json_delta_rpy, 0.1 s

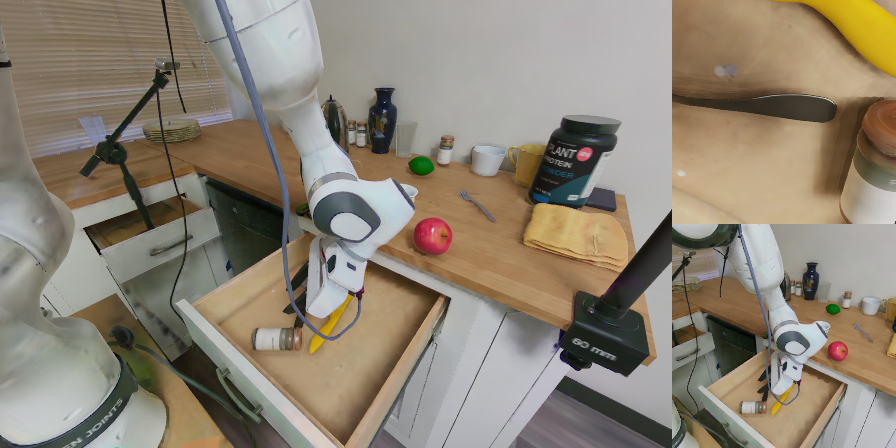R 335 -27 -83, -39 52 -76, -75 -66 -6, 51. Camera 72 -375 376, 66 54 -53, 63 -78 -1

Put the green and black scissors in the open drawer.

{"arm": {"position": {"x": 18.2, "y": 9.6, "z": 17.2}, "rotation": {"roll": -1.7, "pitch": -2.9, "yaw": 3.4}, "grip": 0.63}}
